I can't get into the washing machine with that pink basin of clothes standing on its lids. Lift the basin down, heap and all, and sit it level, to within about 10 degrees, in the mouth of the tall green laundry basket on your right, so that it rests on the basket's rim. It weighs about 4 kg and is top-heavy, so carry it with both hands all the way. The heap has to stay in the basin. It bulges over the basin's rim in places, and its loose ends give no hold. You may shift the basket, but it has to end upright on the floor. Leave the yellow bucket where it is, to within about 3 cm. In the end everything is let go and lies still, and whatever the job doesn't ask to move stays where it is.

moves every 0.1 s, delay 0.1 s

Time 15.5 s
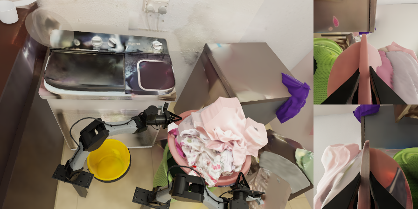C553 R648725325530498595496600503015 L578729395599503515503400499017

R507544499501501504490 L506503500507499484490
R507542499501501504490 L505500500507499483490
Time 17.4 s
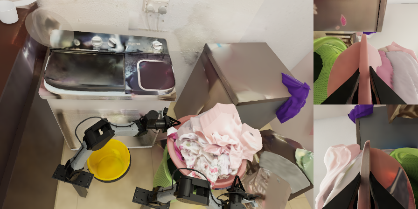C553 R650738324531498595492600504015 L580741395599505514505400502017

R500535502 L497497500511499481490
R500544502 L497503500511499482490
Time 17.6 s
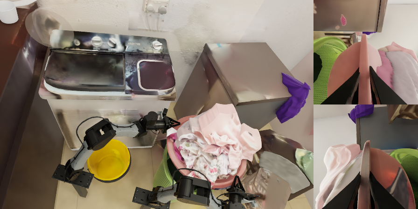C553 R650739324531498595494600504015 L580744395599504514503400502017

R500546502500500498490 L497502500511498482490
R499537502499500496490 L496493500511498482490
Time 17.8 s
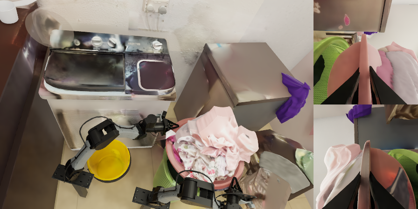C553 R650746324531498595492600504015 L580752394599504514504400503017

R498528503498500492490 L495483501513498481490
R496518502497501490490 L494471501515499480490
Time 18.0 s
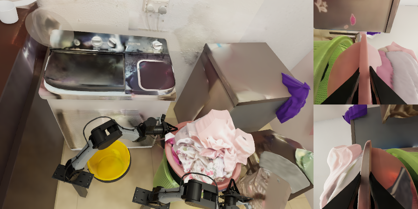C553 R651753324531499595487599505015 L580760394599507515506400506017

R494513502496501487490 L493464500516499479490
R493512501496500487490 L493464500516499480490
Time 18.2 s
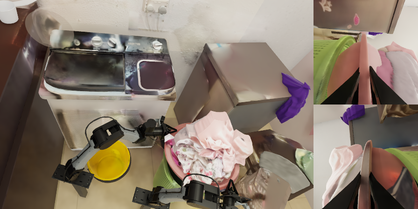C553 R651756324531499595486599506015 L580763394599508515506400508017

R493516500496500488490 L493471500515499482490
R493523499496500488490 L494483499512499487490
